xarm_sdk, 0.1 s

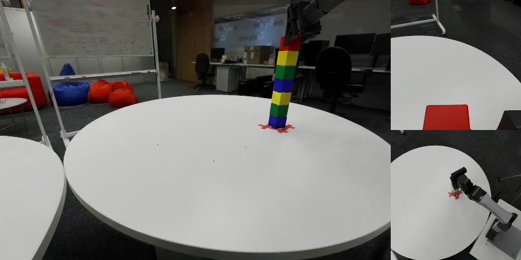R 483 -96 323, 81 -39 -45, -43 -90 1, 47. Camera 151 660 303, 69 -61 -39, -66 -75 -1
arm.set_servo_cartesian([482.8, -95.6, 322.7, 178.7, -63.5, -24.2])
arm.set_gripper_position(535)

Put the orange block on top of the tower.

arm.set_servo_cartesian([482.6, -95.2, 322.6, 178.6, -63.5, -24.1])
arm.set_gripper_position(424)
